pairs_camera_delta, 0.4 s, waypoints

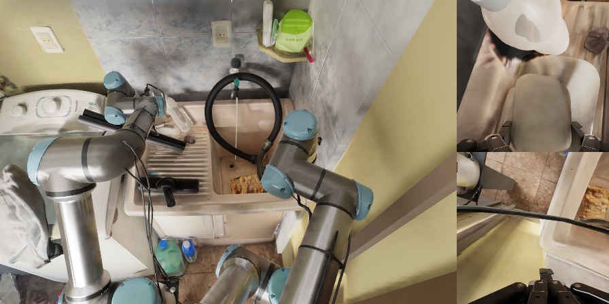R 234 89 871, 24 49 84, -35 -76 54, 0. L -367 -147 1314, 21 41 89, 29 84 -46, 70. Camera 1067, 0 -57 -82

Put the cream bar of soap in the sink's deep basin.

R: position x=+4 y=-31 z=-26 rotation rx=-0.7 ry=-3.8 rz=-0.2 grip=-1 | L: position x=+0 y=+2 z=+1 rotation rx=-0.4 ry=+0.0 rz=+0.0 grip=-40
